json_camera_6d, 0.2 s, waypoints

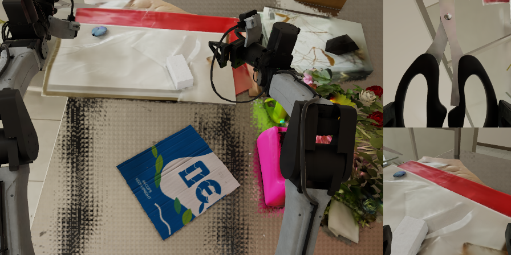R 95 -250 800, -64 -56 53, 77 -49 41, 98. L -418 -341 799, -20 -72 67, -39 68 62, 85. Camera 714, 9 -53 -84
{"right": {"position": [0.095, -0.250, 0.800], "rotation": [-0.030, -0.667, -0.744, 0.767, -0.492, 0.411], "gripper": 0.098}, "left": {"position": [-0.418, -0.341, 0.799], "rotation": [0.899, 0.142, 0.414, -0.391, 0.684, 0.616], "gripper": 0.085}}

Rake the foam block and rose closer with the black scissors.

{"right": {"position": [0.095, -0.250, 0.800], "rotation": [-0.031, -0.668, -0.744, 0.768, -0.492, 0.410], "gripper": 0.098}, "left": {"position": [-0.439, -0.333, 0.825], "rotation": [0.899, 0.099, 0.427, -0.370, 0.693, 0.619], "gripper": 0.043}}
